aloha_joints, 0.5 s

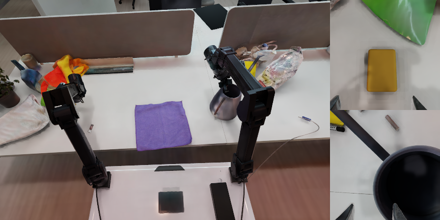R joints 15 109 107 -76 35 104, 415 -308 203, 27 -52 -81, -95 -2 -31, 37. L joints 18 116 80 -22 -31 -44, 427 549 59, 22 64 -73, 95 -32 1, 67. Camera -194 7 847, 57 0 -82, -3 -100 -3
[0.312, 2.029, 1.399, -0.377, -0.548, -0.766, 0.75, 0.262, 1.906, 1.871, -1.325, 0.606, 1.813, 0.42]

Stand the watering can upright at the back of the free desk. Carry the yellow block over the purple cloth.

[0.346, 2.182, 1.435, -0.252, -0.521, -0.737, 0.70, 0.147, 1.894, 1.683, -1.051, 0.510, 1.656, 0.36]
